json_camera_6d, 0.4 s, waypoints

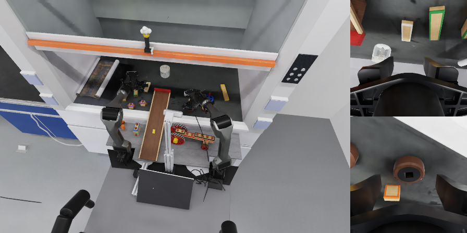R 113 -68 1345, -15 22 96, -94 29 -21, 78. L -250 -224 1351, 15 -22 96, -99 -4 15, 56. Camera 1108, 1 -58 -82
{"right": {"position": [0.113, -0.068, 1.345], "rotation": [0.322, 0.933, -0.162, -0.935, 0.287, -0.206], "gripper": 0.078}, "left": {"position": [-0.250, -0.224, 1.351], "rotation": [-0.009, 0.975, 0.224, -0.988, -0.042, 0.146], "gripper": 0.056}}

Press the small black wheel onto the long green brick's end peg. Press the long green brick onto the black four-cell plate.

{"right": {"position": [0.113, -0.067, 1.345], "rotation": [0.323, 0.932, -0.163, -0.935, 0.287, -0.206], "gripper": 0.078}, "left": {"position": [-0.303, -0.225, 1.355], "rotation": [0.058, 0.979, 0.197, -0.996, 0.042, 0.082], "gripper": 0.057}}
